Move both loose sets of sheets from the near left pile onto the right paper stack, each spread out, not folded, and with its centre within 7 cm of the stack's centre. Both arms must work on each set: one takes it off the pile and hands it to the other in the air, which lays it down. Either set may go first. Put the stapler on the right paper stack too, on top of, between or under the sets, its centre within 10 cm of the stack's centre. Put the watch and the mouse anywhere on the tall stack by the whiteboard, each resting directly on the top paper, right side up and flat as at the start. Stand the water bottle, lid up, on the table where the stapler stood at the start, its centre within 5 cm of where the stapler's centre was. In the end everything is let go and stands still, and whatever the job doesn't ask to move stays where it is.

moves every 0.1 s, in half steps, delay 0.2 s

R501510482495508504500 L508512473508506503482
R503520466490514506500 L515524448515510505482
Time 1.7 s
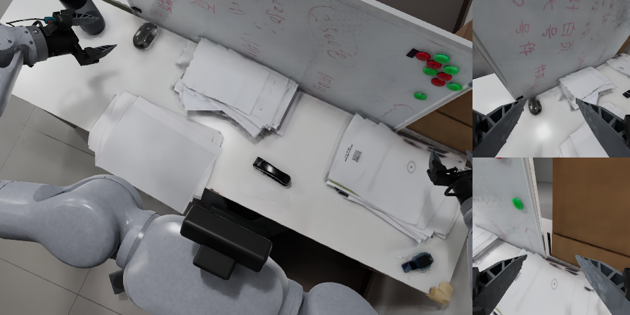C582 R629725290501559581600503497082e603647176 L422722361568557546557499418083e380662257

R504528453486516508500 L518530434515512505490
R504518468489512505500 L511518454510508502500
R504518468489512505500 L511518454510508502500
R504520462488516507500 L516524444515510505500
R504526453486518508500 L518532434515512505500
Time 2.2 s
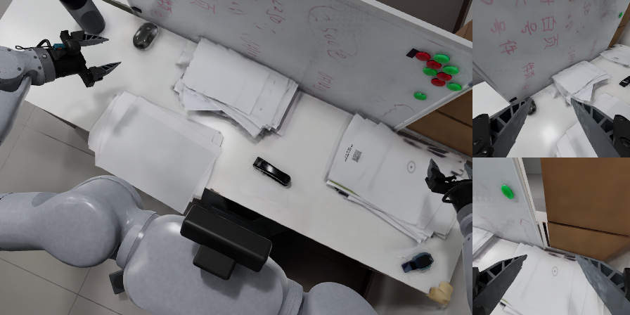C582 R630729283506565576599507486082e602644174 L426727350570554546549511413065e380665247

R502518469492510506500 L512524452508508503500
R502518469492510506500 L512522452508508503500e511522454
R505522461488516507500 L517526443515510505500e516526444
R504526453485518506500 L522528434517510504500
R502516469489512505500 L516520454510508502500
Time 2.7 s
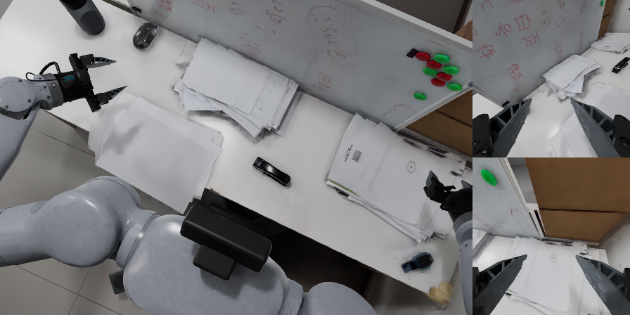C582 R631734274511572568595511473082e600642172 L429733337572552546539524411065e381668236

R502518469490512506500 L513522453508508503500
R504520462488516507500 L517526443515512505500e522520450
R504526453486516508500 L520532429515512505500e529524440
R502516469492510506500 L514518455509506501500
R504516468491512504500 L515518457509506501500
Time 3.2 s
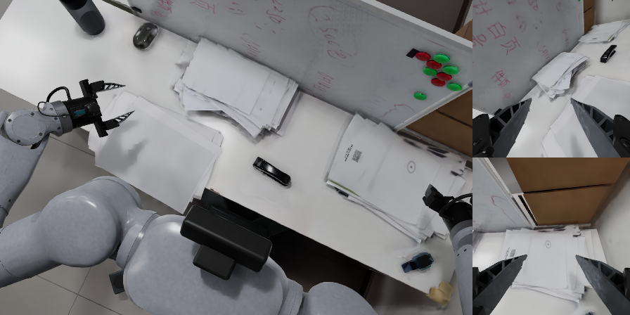C582 R632739266515579559591513460082e600640171 L433739325574550545530536412065e384671226

R505522461488516507500 L517526443515510505500
R503526455486516508500 L521530431515512505500
R504516468491512504500 L514520455508508503500e531520461
R502516469492512506500 L514520455510506502500e535524459
R503522460488516507500 L519520447517510504500
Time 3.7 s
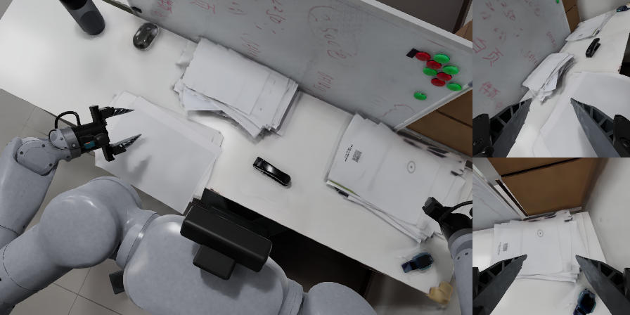C582 R633745256517586549583514447082e599638170 L438745310576548544519549415065e391674214

R504526453486518508500 L521528435514510503500
R504516468490510506500 L515518457509506501500
R504516468489510505500 L511522459510506502500
R506520463488516507500 L508530447515512505500
R504526457486518508500 L509536438514510503500
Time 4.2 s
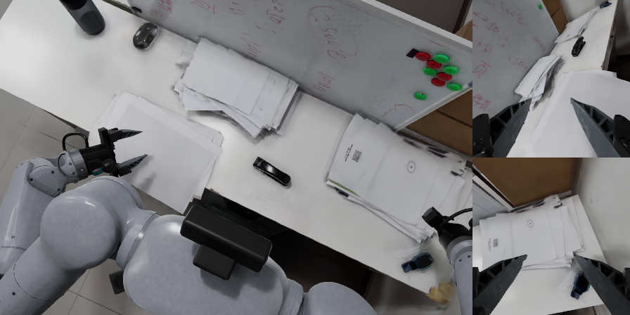C582 R633749248517591538576513436082e599638170 L441750297578545542509559420065e399678205

R503518471491512504500 L505524461510504502500
R499518472492510506500 L498528464512504502500
R502524462489516509500 L494538450514510503500e427438537
R503528455486518508500 L492554423511518506500e438452534
R501518471492510506500 L495542437507514506500e462472524
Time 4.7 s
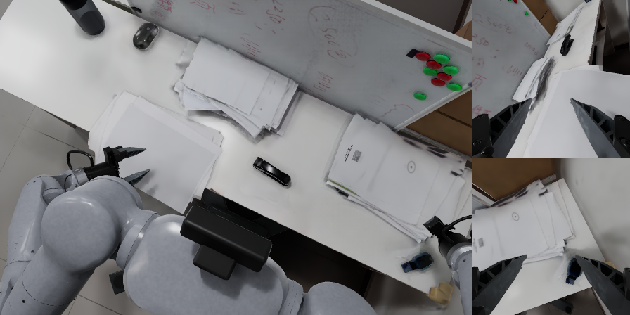C582 R634754239516595527565511425082e599639170 L442757287579542543502570428065e405680200

R500518470492510506500 L484542450506510504500
R503522460488516507500 L473548457510512504500
R501526456486518508500 L468554459510508504500e489518526
R502518473492510506500 L480538472505506502500
R501518471490510506500 L480540472508508503500
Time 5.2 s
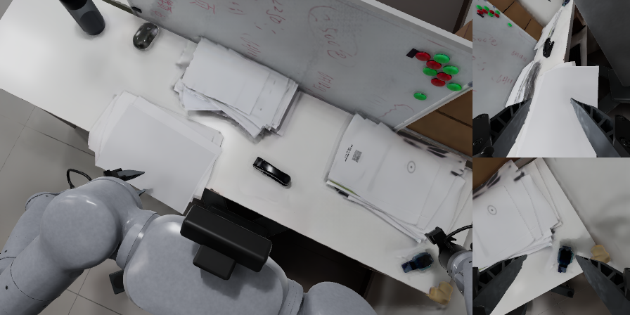C582 R635759230513598516554506416082e600640171 L438768274582542539491577437065e397676206

R502522462488516507500 L474550474512510504500e474516552
R502524462488516507500 L472556470510510504500e471518560
R498520470492512506500 L480544472507510506500
R498510486497504503500 L490538482506508504500
R500504494 L494536492508508503500
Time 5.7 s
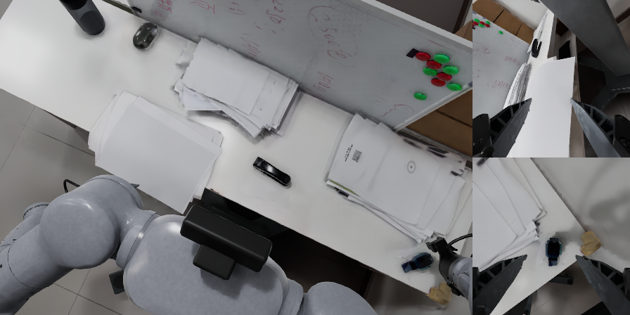C582 R636764221508600505543501410082e601642172 L432779267584541537484582445065e393680216

L497532497508508503500e497522534
L498526496508506503500e497516529
L500520494505506502500
L500516494503504503500
L497514497503504503500
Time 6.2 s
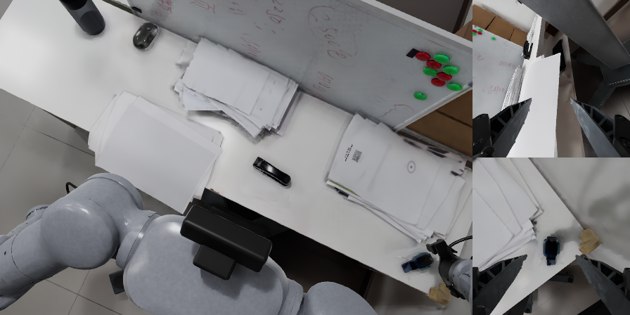C582 R636765220507600505542501409082e601643173 L430787265585541535478585452065e393686222

L498512496
L499512498503502501500
L499512498504504500500
L501512497
L501506497
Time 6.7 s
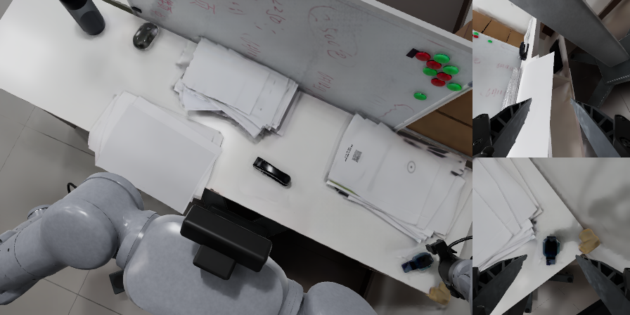C582 R636765220507600504542501409082e601643173 L430790265585541533476586456065e394688224

hold
hold
hold
R503524503500502500484 L509500516500500500515
R507548506500504500484 L517498536500500500515
R506560508498506501491 L521496550502500499508
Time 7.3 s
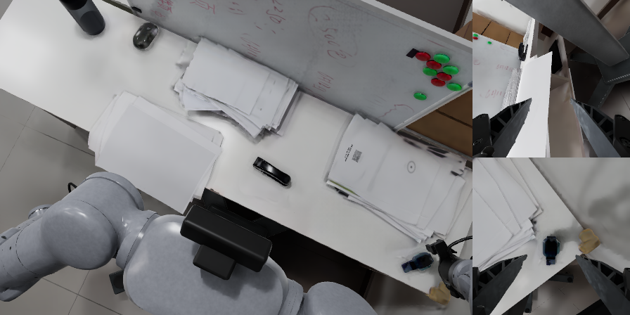C582 R636766220507600504542501409079e601644173 L430791265585541533475586456068e394690225

R506560508 L520494554
R503548507 L522496552
R502536504 L523496551
R502528504 L513478531
R503528503 L503458512e472460496
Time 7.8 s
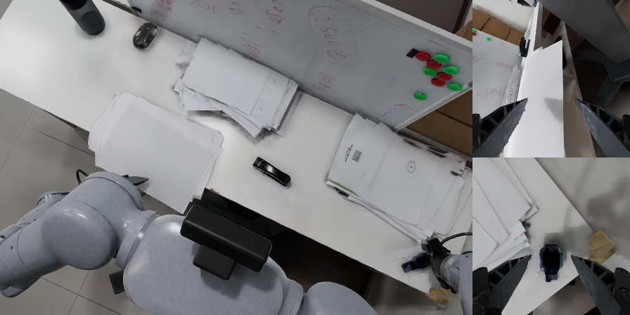C582 R637778221507600503540500408067e604653178 L436791275585541533475586456079e394690227

R501518502502502499467 L494460496501502502460e471454497
R500506500502502499467 L496468486499504503460
R500500500500502500481 L494478492498500501460
R501498502500500500490 L491488495500500500460
R501498502500500500490 L494492496501500502466
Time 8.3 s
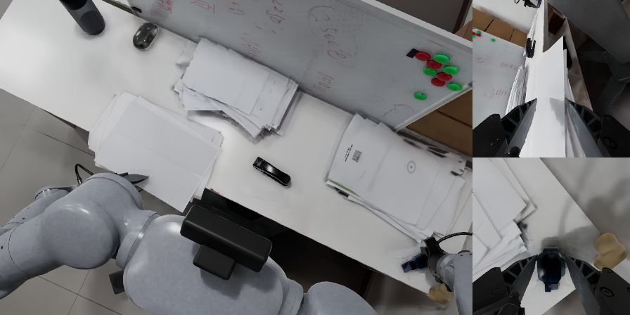C582 R638783221507600504539500408044e604656180 L437783277585541533475587457040e390684226

R501498502500500500490 L494492496501500502483
R498480505 L492494492501502502487
R496462506500498500490 L492496490499502503488e490486506
R486448519502488499490 L492500490499502503489
R475442528501480497490 L494506490
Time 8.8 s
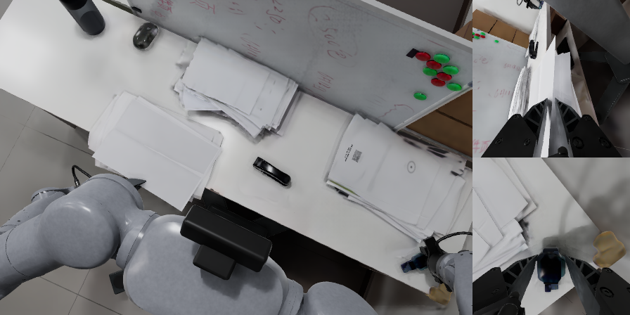C582 R637781222507600503540500408044e604655179 L436779276586539534477587458011e389681225

R467442535502478499490 L494508492
R481462521502486499490 L495508493
R472452531499480498490 L498480494
R452432546499470498490 L498450496
R445438560504470498490 L499440503
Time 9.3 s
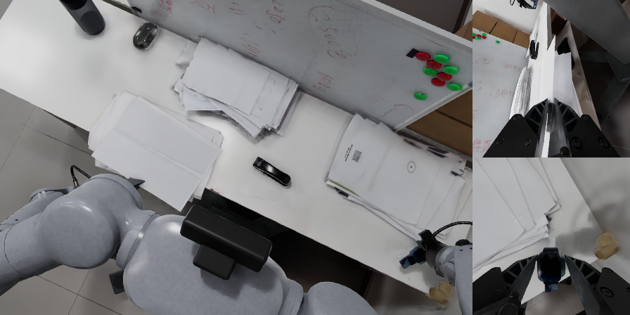C582 R631770227506600505551501414044e603648176 L436779276586539534477588458010e388680226

R451458549502474499490 L502446510
R452468546500474500490 L503452512
R472480531502484499490 L504468509
R465488536503484501490 L507462517
R455492543500480500490 L511450526
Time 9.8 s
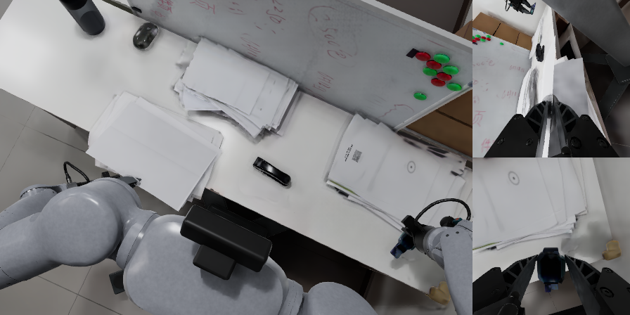C582 R617758239505600506572500430044e602645174 L436767276585541532475587457009e385668223

R441490555502476499490 L512440530
R462494538502484499490 L508460518
R462498538503484501490 L508460520
R456498544500480500490 L512452530e506482478
R441498555501476502490 L515442537e509484470
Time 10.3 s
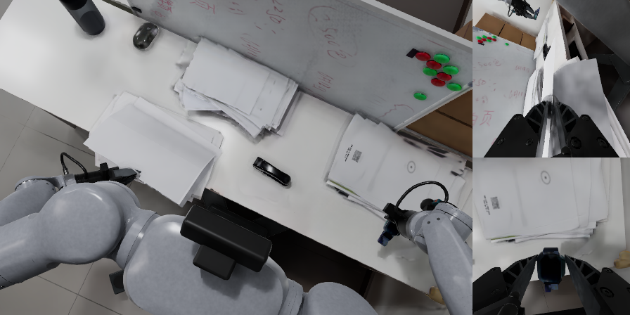C582 R607756248505600507581500442044e603650177 L438757281585541532475587457009e383661222

R460498538503484501490 L510458528
R462500538503484501490 L511458526
R456500544500480500490 L512450530
R439498556503476501490 L515442535e511492474
R458498539503484501490 L511462521e516508470
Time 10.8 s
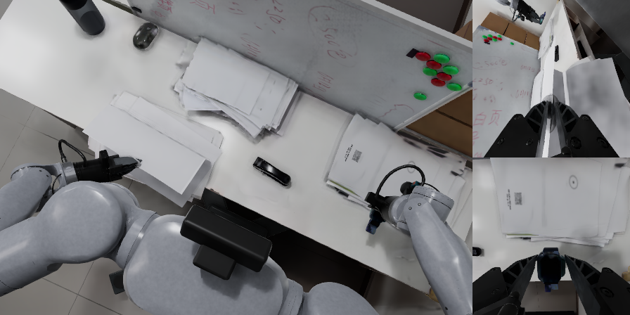C582 R597756257504600507590500456044e605657183 L441746287585541532475586456009e384657218

R460498538503484501490 L504478516
R454498545500480500490 L501492508
R442498554500478500490 L500494506
R460498538503486501490 L500494504e509514485
R459500537503484501490 L500496504e510514483
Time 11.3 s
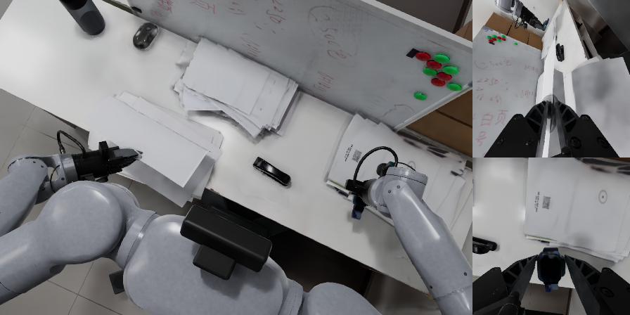C582 R586756266503600507595500470044e606664190 L443741290585541532475586457009e386657215

R452502542500480500490 L500496506
R440500553501476502490e497524566
R459500537501484502490e500506548
R464496539502484499490
R454498545502480499490
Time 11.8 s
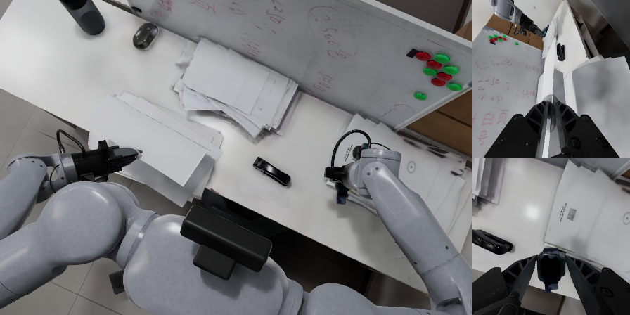C582 R573757277500600508599501488044e605672203 L443740291585541533475587457009e387658213

R439498551501476502490
R461498536500486500490e496498552
R461498536500486500490e495490556
R456498546502480499490
R442498554502476499490
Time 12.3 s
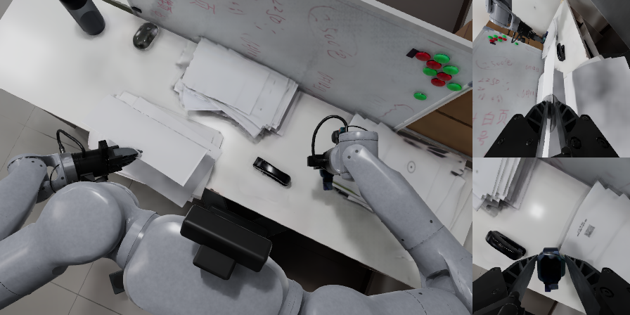C582 R563757285499600508600501502044e604675214 L443740291585541532475587457009e387659213

R461498536500484500490
R458498535501484502490e489480557
R453500543500480500490e484472570
R450494556503476497490
R464494539502484499490 Le506506493
